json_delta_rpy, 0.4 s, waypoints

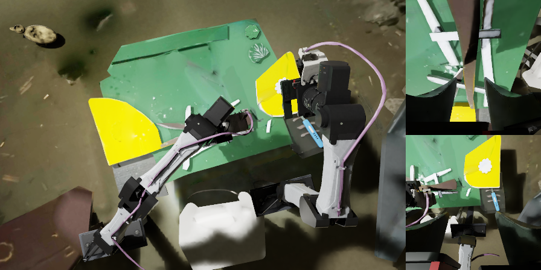R 270 -355 313, 47 1 -88, -3 -100 -3, 87. L 276 -102 72, 3 -26 -96, -100 -1 -3, 52. Camera 163 -63 1210, 9 -2 -100, -25 -97 -1

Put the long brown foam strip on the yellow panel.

{"left": {"position": {"x": 2.9, "y": -4.9, "z": -14.0}, "rotation": {"roll": -1.8, "pitch": 1.3, "yaw": -2.3}}}
